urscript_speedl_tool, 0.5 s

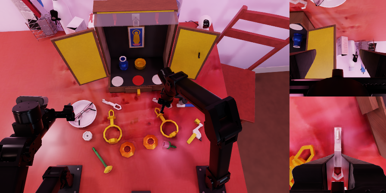R 107 841 365, -14 99 5, 35 1 94, 12. L -312 636 259, -1 64 77, -100 -1 -1, 86. Camera 861, 2 90 43, 100 -2 0

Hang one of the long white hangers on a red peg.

speedl(in_tool([0.009, 0.000, -0.067, 0.00, -0.02, 0.00]), a=5) # right
rq_move(255) # right
speedl(in_tool([0.000, 0.000, 0.000, 0.00, 0.00, 0.00]), a=5) # left
rq_move(4) # left
